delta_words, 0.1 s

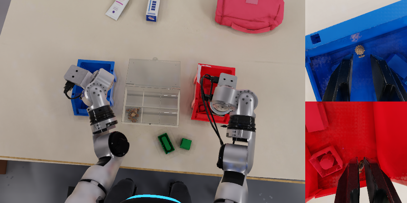R 205 724 206, 14 98 13, 95 -9 -31, 8. L -211 728 262, -48 87 11, 39 10 91, 21. Camera 767, 0 95 30, 100 0 0

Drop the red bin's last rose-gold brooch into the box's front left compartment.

R right 0 close 3 L up 1 away 1 tipaway 0 close 1
